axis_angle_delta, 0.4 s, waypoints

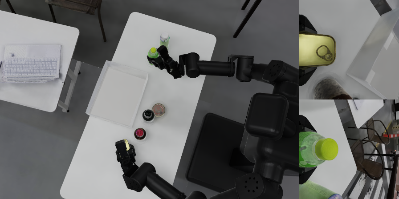R 604 -320 98, 75 -42 -51, -49 -87 0, 57. L 574 236 42, 35 -45 -82, -78 -63 1, 59. Camera 410 282 1540, 8 -23 -97, -94 -33 0

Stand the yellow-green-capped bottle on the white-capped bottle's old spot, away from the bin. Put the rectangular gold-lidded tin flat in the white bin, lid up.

right position: -8.3 -3.9 2.6; rotation: -0.15 -0.48 0.87 1.4; gripper: 1.6
left position: 4.3 -6.9 10.0; rotation: 0.01 -0.02 1.00 23.9; gripper: 1.8
